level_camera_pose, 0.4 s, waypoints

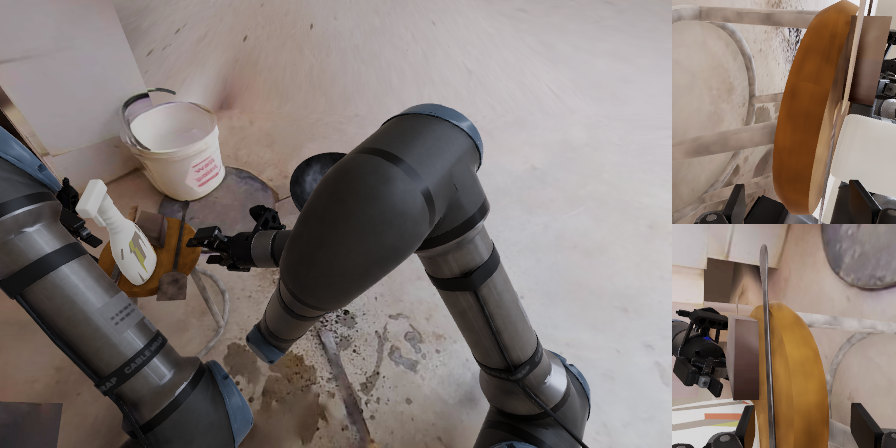R -281 624 457, -90 38 22, 39 92 1, 67. L -505 627 445, 86 37 -36, 42 -91 7, 73. Camera 826, 3 75 66, 100 -4 0
R430656364410538522539592501067 L374657361586537464542409507073

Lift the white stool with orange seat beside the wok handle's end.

R426658365410538522539592501052 L378658360586538465543410507052
